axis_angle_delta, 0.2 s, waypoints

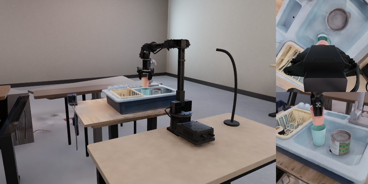R 319 -3 135, 1 0 -100, -81 -59 -1, 42. Camera -678 559 326, 86 -45 -23, -46 -89 0

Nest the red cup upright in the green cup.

position: -0.1 0.0 -2.1; rotation: 0.03 1.00 0.00 0.4; gripper: 3.6
